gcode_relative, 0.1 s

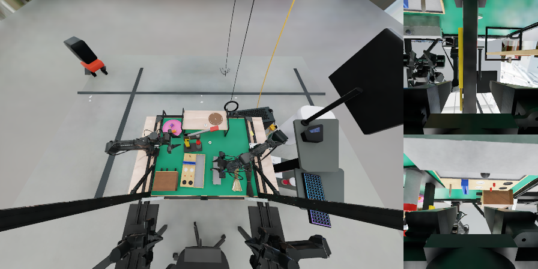R -140 -69 139, 5 84 -54, -100 5 -2, 43. L 35 197 192, 10 -98 -19, 99 10 0, 59. Camera -281 18 1024, 41 0 -91, 1 -100 0

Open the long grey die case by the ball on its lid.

T1 G91 G1 X-5.0 Y2.0 Z-6.8 A-0.8 B0.0 C-0.1 S42.4
T2 G91 G1 X0.0 Y0.0 Z0.0 A0.0 B0.0 C0.0 S58.5
